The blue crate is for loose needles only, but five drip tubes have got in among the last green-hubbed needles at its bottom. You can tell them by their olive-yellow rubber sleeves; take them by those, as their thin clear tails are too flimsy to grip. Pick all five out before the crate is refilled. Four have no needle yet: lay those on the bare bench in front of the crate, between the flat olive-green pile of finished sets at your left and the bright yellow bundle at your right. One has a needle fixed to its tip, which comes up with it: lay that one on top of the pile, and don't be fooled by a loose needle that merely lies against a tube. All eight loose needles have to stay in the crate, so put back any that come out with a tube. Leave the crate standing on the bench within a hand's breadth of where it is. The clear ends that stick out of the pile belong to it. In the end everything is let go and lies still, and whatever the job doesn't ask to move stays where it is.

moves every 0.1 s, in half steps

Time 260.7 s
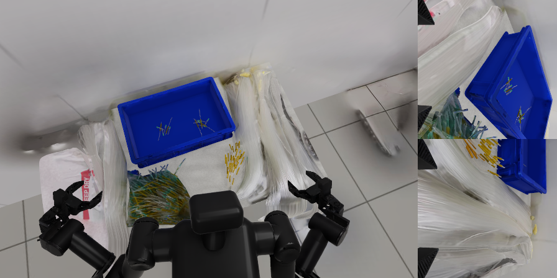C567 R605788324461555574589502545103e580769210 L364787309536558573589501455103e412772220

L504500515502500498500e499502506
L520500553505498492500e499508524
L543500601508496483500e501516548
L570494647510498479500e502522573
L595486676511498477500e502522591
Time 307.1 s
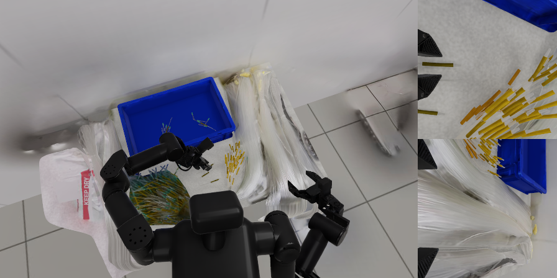C567 R605788324461555574589502545103e580769210 L500819342542591507555481418026e408735303

hold
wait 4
L488452531505496494500e484480498
L466340591518484484500e451434488
L445240635531476475500e424400475
L457314596524484485500e450430480
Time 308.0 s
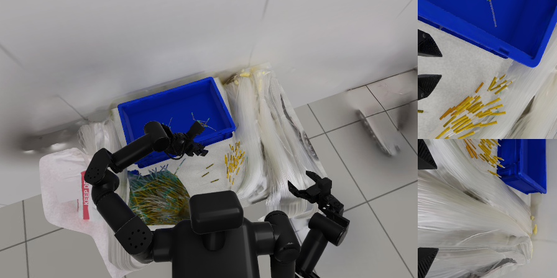C567 R605788324461555574589502545103e580769210 L494787358551584520560482422026e400724300

L468378553517490490500e468456482
L485448510507496495500e483480488
L490468515506498499500
hold
hold
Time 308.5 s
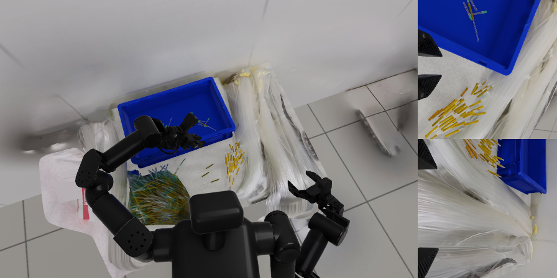C567 R605788324461555574589502545103e580769210 L491776362553581526562484423026e396719299

hold
L498504500
hold
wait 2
L487514525502490498500e498508498
L448548587504466498500e497528492
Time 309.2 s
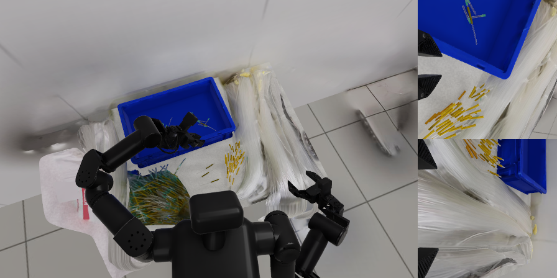C567 R605788324461555574589502545103e580769210 L489778367551580530566485426026e396720298

L385600648506440501500e498550486
L318648665507426507500e497564477
L276672634506426515500e495566471
L280662580504436519500e495558471
L348612531500460514500e496538479
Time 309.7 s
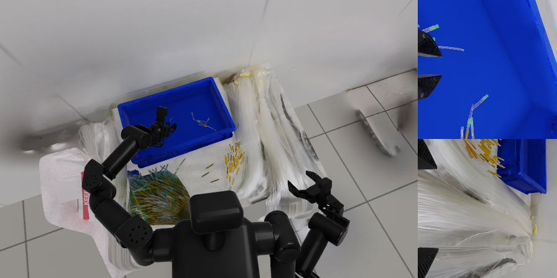C567 R605788324461555574589502545103e580769210 L444810400518579558596498473026e395733293

L435552503499484506500e499518490
L488512501
hold
hold
hold
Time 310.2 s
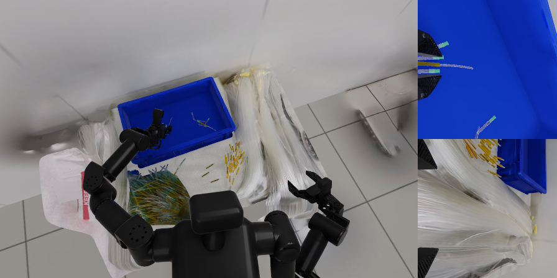C567 R605788324461555574589502545103e580769210 L439814400514580559597500477026e395735292

L500502504500500500483
L500504504500500500483
L500508504500500500488
L502508504
L502510502
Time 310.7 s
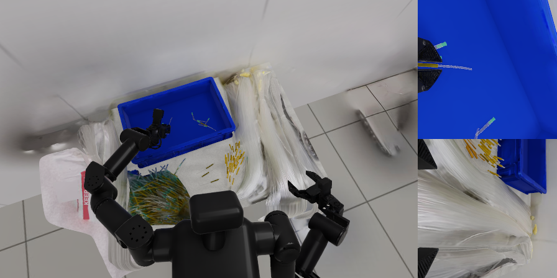C567 R605788324461555574589502545103e580769210 L439815401514580559597500477010e396735293

L502510500
L500512500
L500512498
L500512498
L500512498
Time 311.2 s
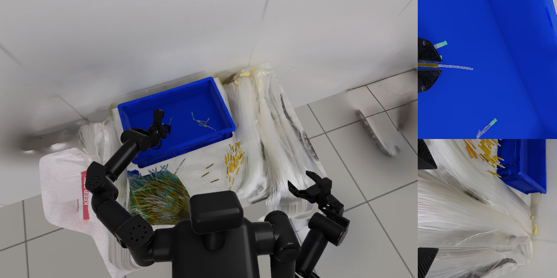C567 R605788324461555574589502545103e580769210 L439817401514580559597500477010e396736293

L500514498
L500514498
L500512496
L499512494
L499512492
L499512492
L499512492
L499512492
L499512492
L499512492
L499510492
L499510492
L499510492
L499510492
L499510492
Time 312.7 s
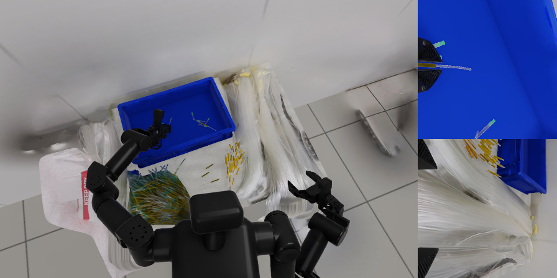C567 R605788324461555574589502545103e580769210 L439817402514579560597500477010e397736293

L499510492498502500490
L499510492498502500490
L499510494498500502495
L498506496
L498506496
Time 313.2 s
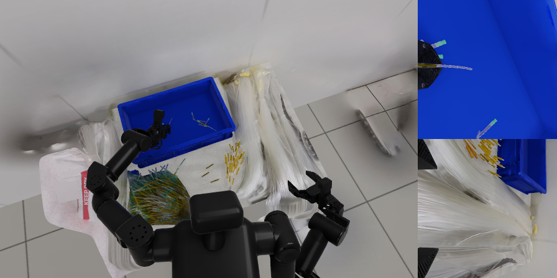C567 R605788324461555574589502545103e580769210 L439818402514579560597500477003e397736293

L498506496
L498494496
L498482496
L498472496
L500462504
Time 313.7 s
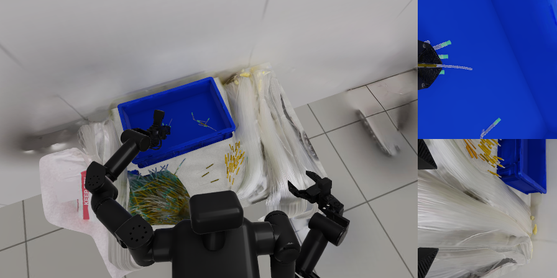C567 R605788324461555574589502545103e580769210 L439817400514581557597500477003e396735293

L501460510
L501470512
L501482508
L501486508
L501486508
L501486508
L501486508
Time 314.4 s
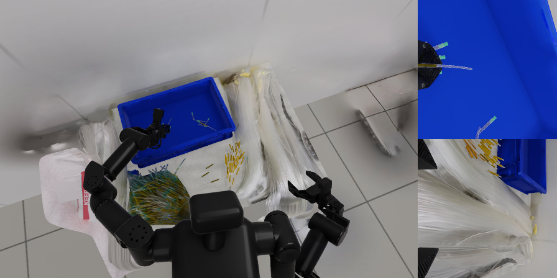C567 R605788324461555574589502545103e580769210 L439814400514580558597500477003e396734293

L501486508
L501490506
L502494502
L502496502
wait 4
L510488497500504498497e496494498
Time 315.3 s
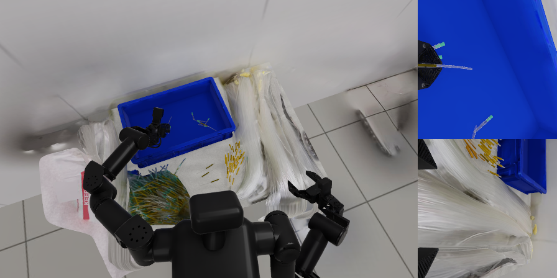C567 R605788324461555574589502545103e580769210 L440812401514580559597500476003e395733293

L540460486503518492497e487484492
L576422466503534488497e473468487
L597394443506544487497e466456480
L608378416506552485497e461448473
L604384385503556488497e459446467
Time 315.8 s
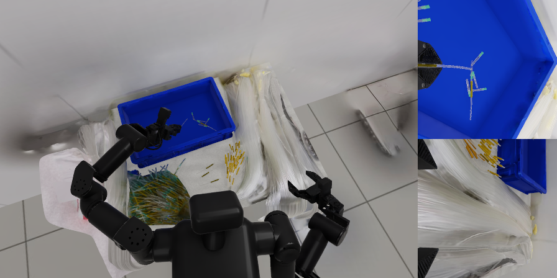C567 R605788324461555574589502545103e580769210 L463790386544575550582489443003e389725289

L587398371501554492497e464450466
L567416369498550496497e470456466
L543442388498538498497e475466469
L522468430500522500497e484480478
L505490470500508502497e493492491
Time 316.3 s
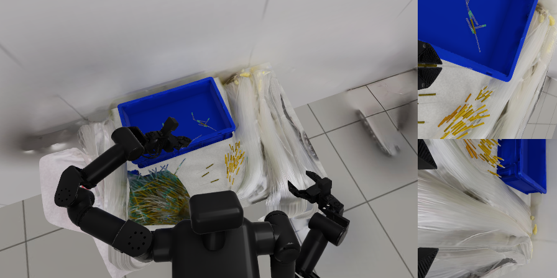C567 R605788324461555574589502545103e580769210 L476774360561573531558486420003e383717282

L499500492
hold
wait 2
L513532487496504500497e505512507
L554604454484514498497e521540525
L598686398470528497497e542576541
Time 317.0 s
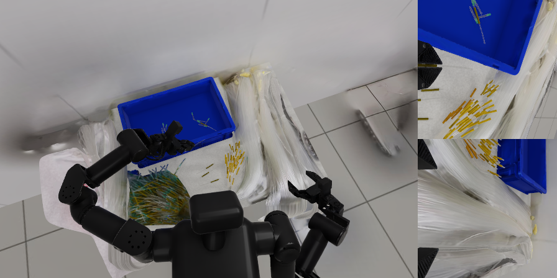C567 R605788324461555574589502545103e580769210 L483786355563574524553482417003e385721284

L622726343462536494497e556600541
L617704322463534492497e557600527
L581636356472526495497e543574513
L538558430486512496497e520534504
L512514483
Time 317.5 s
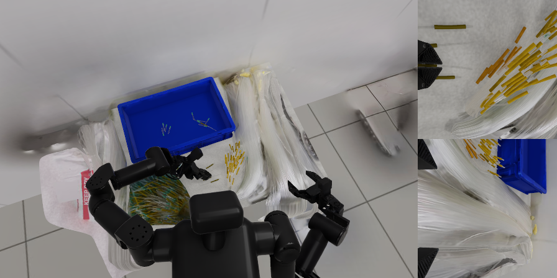C567 R605788324461555574589502545103e580769210 L502819327568573494534462414003e394737290

hold
hold
hold
L500496500500500500524
L500488500500500500524
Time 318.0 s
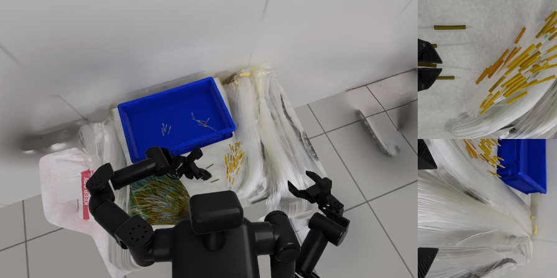C567 R605788324461555574589502545103e580769210 L502819327568573494534462414013e394737290

L500490500500500500520
L500494502502500500508
hold
hold
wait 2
L487480525502492500500e491490495
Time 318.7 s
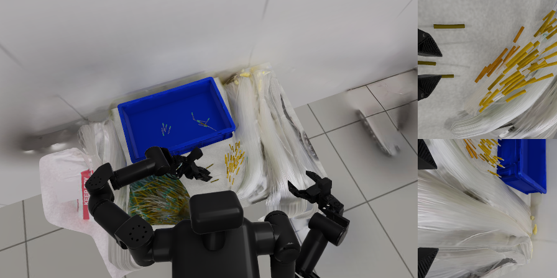C567 R605788324461555574589502545103e580769210 L502817327568573495535462414027e393736289

L455434577510472499500e468468478
L415376631518452498500e444444458
L385338648524444499500e436432442
L383340624524450501500e444436439
L415386575516468500500e463454454
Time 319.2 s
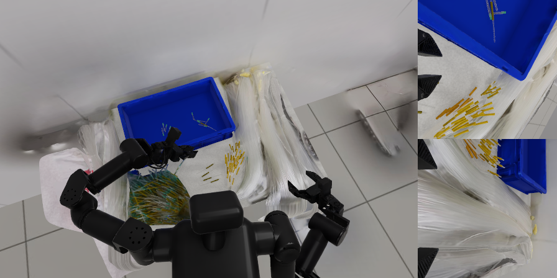C567 R605788324461555574589502545103e580769210 L480787355563570532565474429027e382724279

L461450528508488499500e484480478
L489490505
hold
hold
hold
L505498509500498498500e503502506
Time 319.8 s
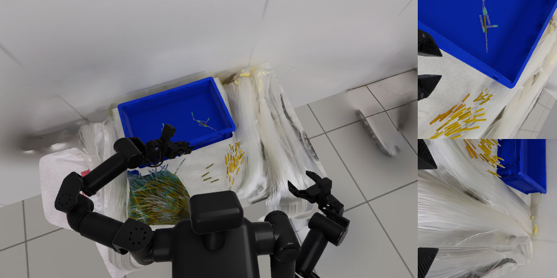C567 R605788324461555574589502545103e580769210 L477783357563569536567475430027e381723278

L514488538503490494500e510508517
L524478575503478488500e522516533
L532468610504468482500e535524548
L533466635500460478500e546532559
L531466652497452473500e559538567
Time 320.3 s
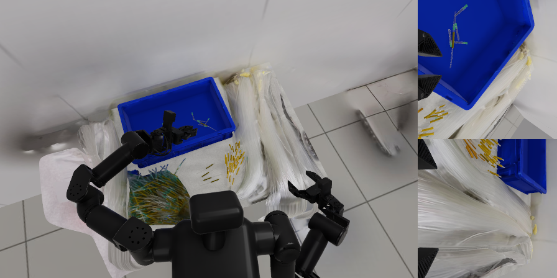C567 R605788324461555574589502545103e580769210 L482776383559560554580466450027e389727287

L522476658491442471500e571542568
L513496650481436470500e583544568
L505524633471434471500e593546565
L502552609463432472500e600546558
L504582573453434473500e603542548
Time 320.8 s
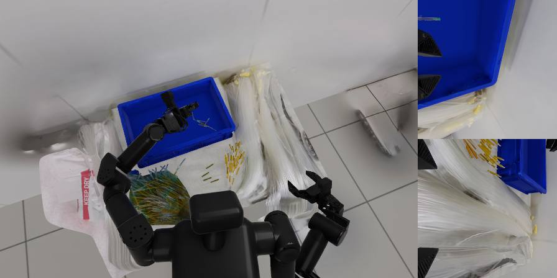C567 R605788324461555574589502545103e580769210 L481780417534563570580442513027e409738302

L511608531445438474500e606538538
L521620496440444477500e601534530
L534622464440454479500e596528521
L543610442444462482500e585524514
L542592434449470486500e572518508
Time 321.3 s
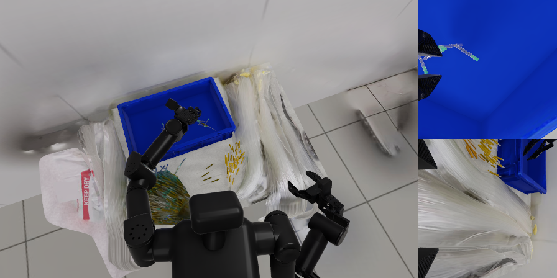C567 R605788324461555574589502545103e580769210 L485808412521588542551454572027e432745308

L539568442461480490500e556512504
L528538463477488493500e536506502
L514516483490496497500e516502502
L505504494
hold
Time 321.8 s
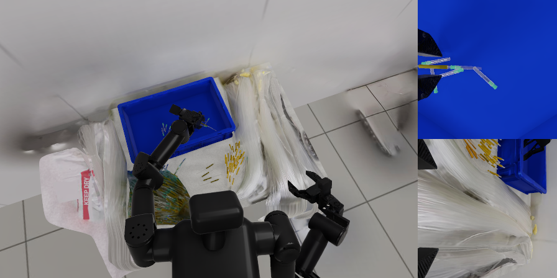C567 R605788324461555574589502545103e580769210 L489815406522593530544463582027e438746309

hold
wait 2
L502504502500498502483
L503506506500498502483
L503508508500498502487
L503506508502498502495
